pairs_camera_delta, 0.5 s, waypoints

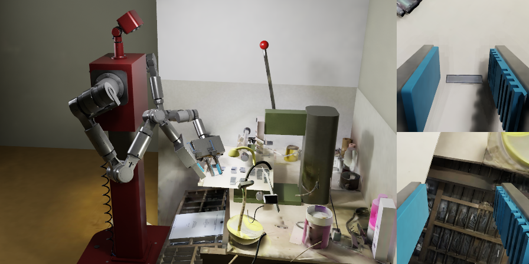R 12 166 1723, 55 76 34, 10 35 -93, 41. L 80 180 1896, 32 88 -36, -89 16 -43, 30. Camera 837, 0 -94 -34

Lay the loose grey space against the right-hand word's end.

R: position x=+0 y=+0 z=+0 grip=-1 | L: grip=-9
